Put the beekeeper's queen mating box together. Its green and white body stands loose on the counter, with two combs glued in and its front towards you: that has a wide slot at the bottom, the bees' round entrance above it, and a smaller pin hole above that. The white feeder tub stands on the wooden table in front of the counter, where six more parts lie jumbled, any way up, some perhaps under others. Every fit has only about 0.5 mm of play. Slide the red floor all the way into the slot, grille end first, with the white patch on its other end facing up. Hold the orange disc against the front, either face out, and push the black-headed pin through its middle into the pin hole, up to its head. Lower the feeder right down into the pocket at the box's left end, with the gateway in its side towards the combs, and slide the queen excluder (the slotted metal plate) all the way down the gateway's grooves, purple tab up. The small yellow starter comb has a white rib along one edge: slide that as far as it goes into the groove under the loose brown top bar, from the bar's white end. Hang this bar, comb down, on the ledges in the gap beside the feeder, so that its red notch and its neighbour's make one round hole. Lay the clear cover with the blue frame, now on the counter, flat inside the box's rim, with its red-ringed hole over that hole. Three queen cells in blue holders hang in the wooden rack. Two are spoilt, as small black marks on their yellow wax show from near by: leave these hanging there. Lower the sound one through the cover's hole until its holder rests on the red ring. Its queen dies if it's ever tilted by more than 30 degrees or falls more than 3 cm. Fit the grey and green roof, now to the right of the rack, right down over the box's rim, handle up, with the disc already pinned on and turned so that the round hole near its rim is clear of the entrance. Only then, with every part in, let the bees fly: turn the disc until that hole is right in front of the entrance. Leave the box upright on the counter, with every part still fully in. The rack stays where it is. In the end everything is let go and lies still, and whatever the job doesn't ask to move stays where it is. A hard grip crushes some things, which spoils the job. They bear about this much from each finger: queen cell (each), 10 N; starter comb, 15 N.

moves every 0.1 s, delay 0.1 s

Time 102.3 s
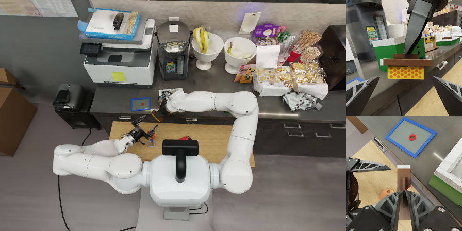C561 R475759399451585519566522572002e575670358 L467767392568508573571516432084e388700310

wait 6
R498478499500503497498
R496456499500506495498
R495441505502509495498
R502443510502512494498e491472491
R509453518503514493498e492479492
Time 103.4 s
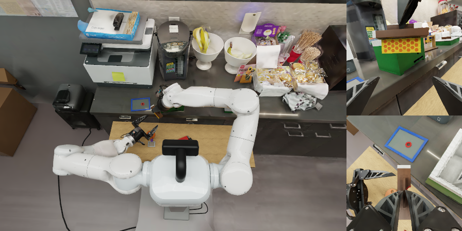C561 R476744399460589523576517563002e573662356 L467767392568508573571516432084e388700310

R512462521502515494498
R517476525502516494498
R520483529502517494498
R524493529501517495498e496509505
R525497529501516495498e500518509
